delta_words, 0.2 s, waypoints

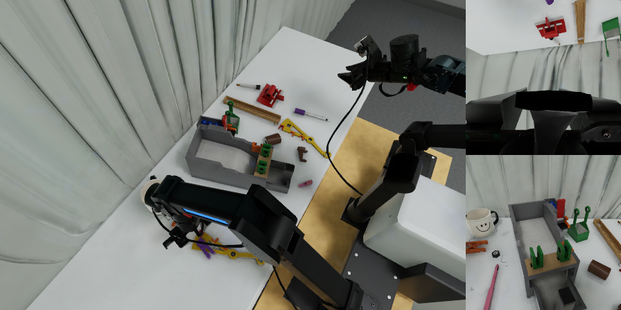R 343 601 659, -59 54 61, -73 -2 -69, 46. L -114 804 211, 11 99 -12, -74 1 -67, 43. Camera 874, -1 86 52, 100 1 0

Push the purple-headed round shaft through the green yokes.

R right 0 tipaway 0 close 1 L right 0 open 1
